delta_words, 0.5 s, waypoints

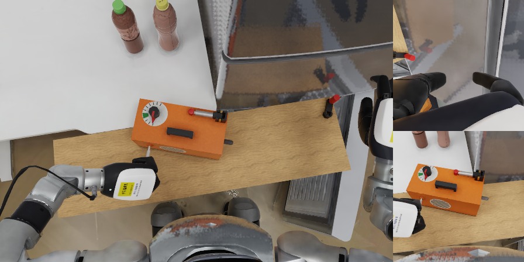R 374 612 219, 0 60 80, -3 -80 60, 40, tips -19 95 190, -20 149 198, -18 100 111, -38 101 108, -57 106 101. L -139 810 69, 11 94 32, 96 -2 -27, 23, tips 10 102 189, 12 141 194, 12 102 112, 31 108 109, 50 113 101. Camera 891, 0 98 21, 100 0 0

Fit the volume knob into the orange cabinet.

R right 0 open 7t500500500i500500500m500500500r500500500l500500500 L right 3 away 11 tipaway 1 cw 1 close 23t500500500i500500500m500500500r500500500l500500500
